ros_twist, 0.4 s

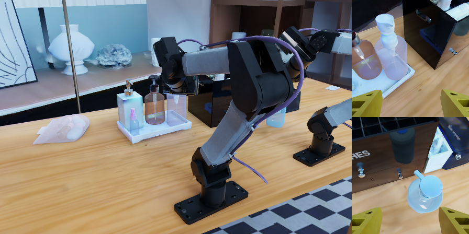R 211 -241 202, 68 -31 -67, -40 -92 2, 53. L 302 130 213, 64 -60 -47, -68 -73 2, 54. Camera -445 618 503, 78 -48 -41, -53 -85 0

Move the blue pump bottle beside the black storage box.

right_twist: {linear: {x: -0.047, y: 0.003, z: -0.057}, angular: {x: -0.25, y: -0.16, z: -0.15}}
right_gripper: {position: 0.053}
left_twist: {linear: {x: 0.000, y: 0.000, z: 0.000}, angular: {x: 0.00, y: 0.00, z: 0.00}}
left_gripper: {position: 0.053}
